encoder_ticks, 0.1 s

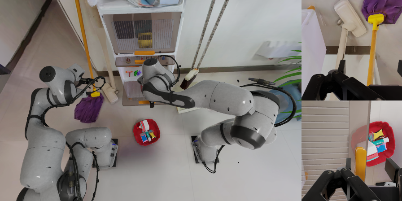R joints 19 -16 35 -128 16 109 -45, 227 13 307, -14 -1 -99, -99 0 14, 63. L joints 4 -64 7 -161 3 127 7, 349 443 399, 50 0 -87, 0 100 0, 89. Camera -198 22 1136, 47 0 -88, -4 -100 -2
2261,1864,2451,590,2236,3286,1537,63,2096,1323,2131,215,2080,3494,2125,89

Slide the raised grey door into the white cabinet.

2263,1819,2475,542,2204,3359,1564,62,2096,1323,2131,215,2080,3494,2125,89
